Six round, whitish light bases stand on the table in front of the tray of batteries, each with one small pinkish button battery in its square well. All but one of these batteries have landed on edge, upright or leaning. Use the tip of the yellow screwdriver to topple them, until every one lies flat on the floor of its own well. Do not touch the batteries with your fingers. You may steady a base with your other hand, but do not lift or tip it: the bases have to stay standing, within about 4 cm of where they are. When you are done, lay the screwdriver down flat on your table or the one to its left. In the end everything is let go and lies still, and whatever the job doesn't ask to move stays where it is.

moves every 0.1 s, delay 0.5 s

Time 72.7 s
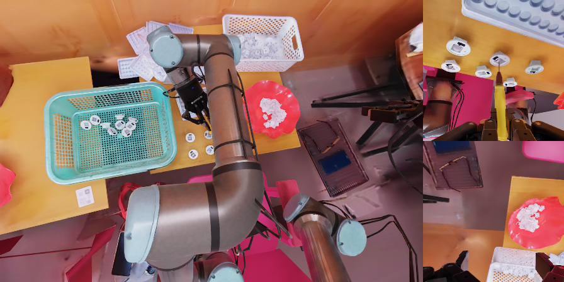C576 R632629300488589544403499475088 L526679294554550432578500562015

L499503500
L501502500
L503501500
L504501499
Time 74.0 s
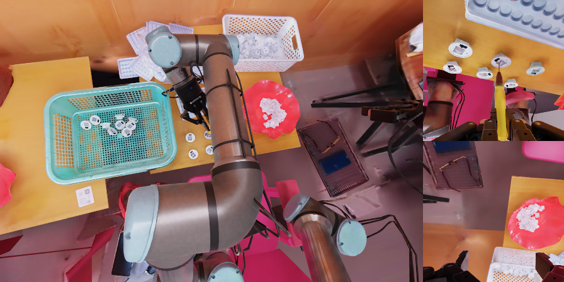C576 R632629300488589544403499475088 L525679295554550432579500562015

L502493499
L501489499
L501486499
L493483498500504500490
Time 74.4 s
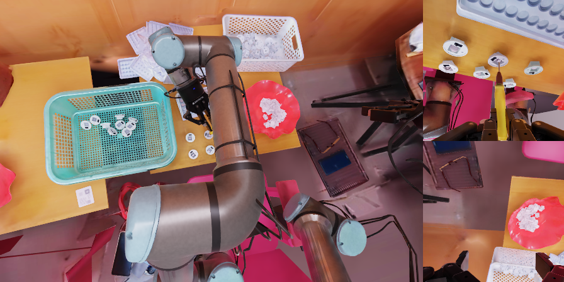C576 R632629300488589544403499475088 L527680294554550432579500562015

L485481496500508500490
L476479494500512500490
L470478493500515500490
L466478492500516499490
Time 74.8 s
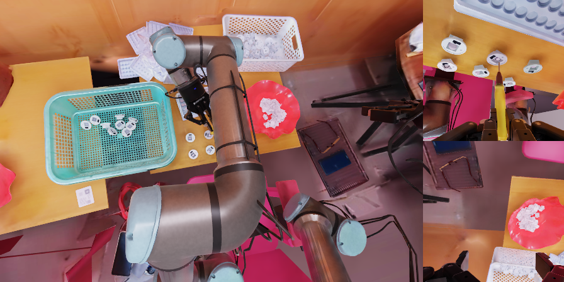C576 R632629300488589544403499475088 L528679294554550432579500562015

L464477492500517499490
L464477492500517499490
L464477492500517500490
L468480492500517500490
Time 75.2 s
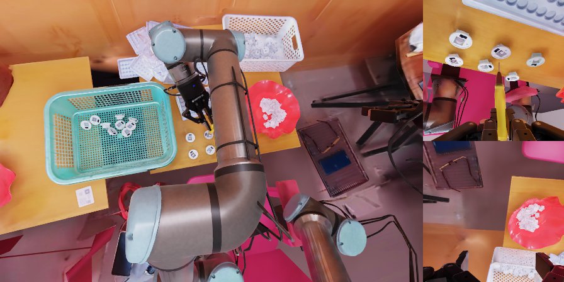C576 R632629300488589544403499475088 L526675294551550430581500559015

L472483493500516500490
L480488495500512500490
L488492497500509500490
L493496499500505500490
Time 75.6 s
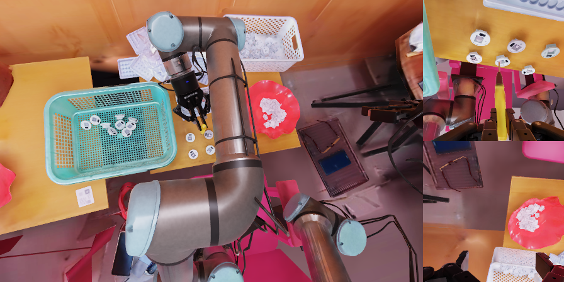C576 R632629300488589544403499475088 L517669292540550423589500546015

L497498500
hold
hold
hold
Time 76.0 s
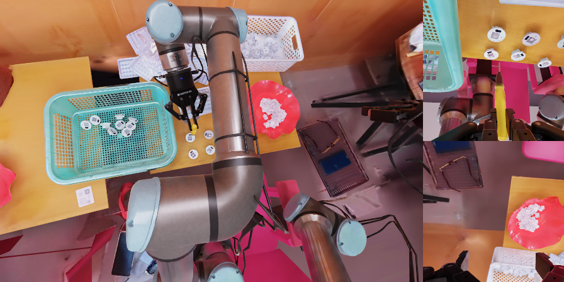C576 R632629300488589544403499475088 L510665290530550419594500534015

hold
hold
hold
hold
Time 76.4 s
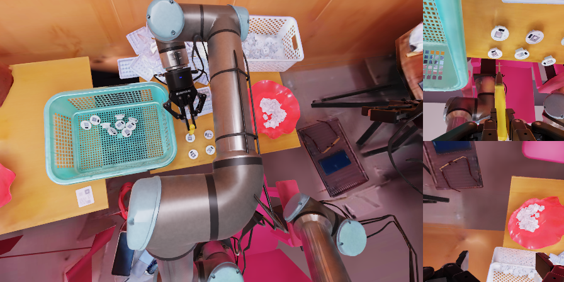C576 R632629300488589544403499475088 L508664290527550418595500531015

L500505499
L500510499
L500514499
L499517499
L499519499
L499520500
L499520500
L499521500
L499521500
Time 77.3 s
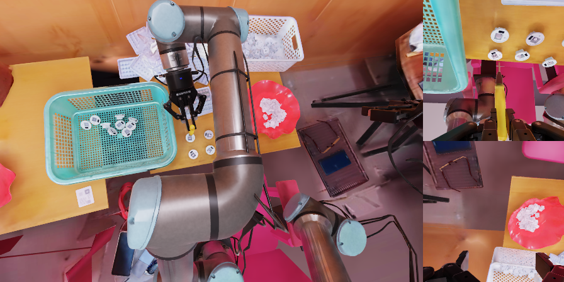C576 R632629300488589544403499475088 L508666290527550418595500531015

L500521499
L500520499
L500519499
L499518500
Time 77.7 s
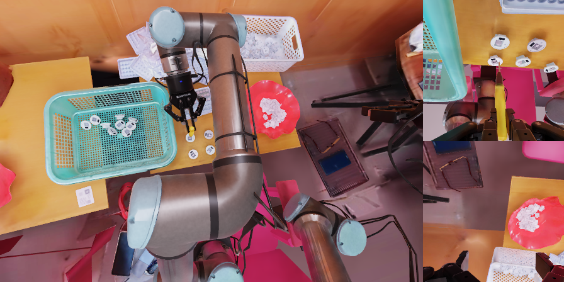C576 R632629300488589544403499475088 L508670290527550418595500531015

L499517500
L499514500
L500512500
L499509501
